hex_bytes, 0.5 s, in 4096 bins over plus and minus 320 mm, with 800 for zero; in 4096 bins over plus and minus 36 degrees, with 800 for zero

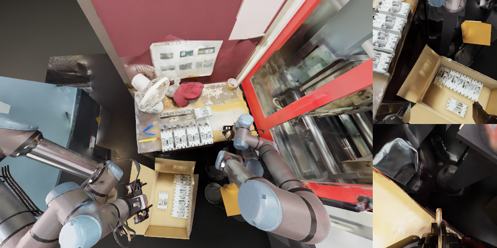R 423 959 234, 11 99 -9, -69 1 -72, 6. L -118 682 -106, 34 93 13, 35 0 -94, 88. Camera 974, 8 94 33, 100 -8 0

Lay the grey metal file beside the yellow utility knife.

8187FE74C800800800FF6800800800800800800001
